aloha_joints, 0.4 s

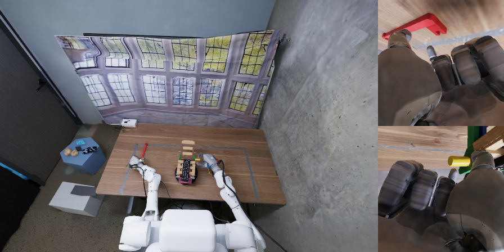R joints -64 -31 -15 -121 -35 -11 17, 535 -72 152, 25 54 -81, -97 19 -18, 37, tips -56 -145 233, -51 -190 233, -23 -147 130, -4 -151 127, 16 -156 123. L joints 50 -4 -4 -92 54 52 10, 601 424 47, 50 -4 -87, 7 100 0, 37, tips -70 143 224, -70 190 224, -30 149 127, -9 149 125, 11 154 120. Camera -87 5 1293, 65 0 -76, 2 -100 1
[0.873, -0.065, -0.067, -1.608, 0.937, 0.902, 0.171, 0.38, -0.070, 0.143, 0.224, -0.070, 0.190, 0.224, -0.030, 0.149, 0.127, -0.009, 0.149, 0.125, 0.011, 0.154, 0.120, -1.123, -0.546, -0.265, -2.119, -0.612, -0.197, 0.300, 0.39, -0.056, -0.145, 0.233, -0.051, -0.190, 0.233, -0.023, -0.147, 0.130, -0.004, -0.151, 0.127, 0.016, -0.156, 0.123]

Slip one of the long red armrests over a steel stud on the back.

[0.864, -0.074, -0.080, -1.560, 0.918, 0.870, 0.206, 0.41, -0.070, 0.144, 0.224, -0.070, 0.190, 0.224, -0.030, 0.149, 0.127, -0.009, 0.149, 0.125, 0.011, 0.154, 0.120, -1.123, -0.546, -0.265, -2.119, -0.612, -0.197, 0.300, 0.42, -0.056, -0.145, 0.233, -0.051, -0.190, 0.233, -0.023, -0.147, 0.130, -0.004, -0.151, 0.127, 0.016, -0.156, 0.123]
